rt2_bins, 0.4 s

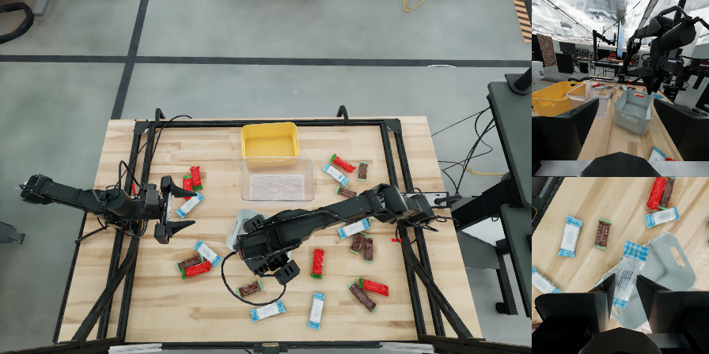R -133 16 126, -5 23 -97, 82 56 9, 28. L -13 220 183, 4 -100 -4, -99 -4 10, 80. Camera -295 7 1033, 40 1 -91, -1 -100 -1

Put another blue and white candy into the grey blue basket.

0 148 139 130 134 129 109 227 128 128 128 128 128 128 0
